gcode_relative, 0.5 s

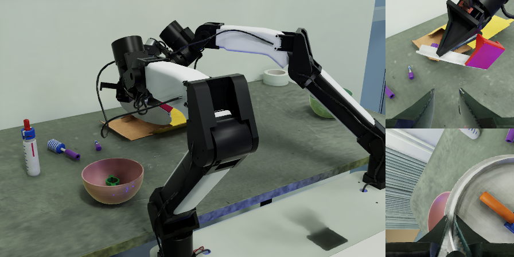R 396 174 212, 0 83 -55, 47 -49 -73, 4. L 296 223 248, 79 -41 -46, -51 -85 -13, 24. Camera -640 667 592, 78 -49 -38, -53 -85 0

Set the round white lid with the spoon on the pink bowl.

T1 G91 G1 X-1.2 Y-48.7 Z119.6 A14.3 B31.0 C-3.4 S0.0
T2 G91 G1 X70.5 Y-53.4 Z27.6 A18.2 B-12.8 C-26.3 S23.9
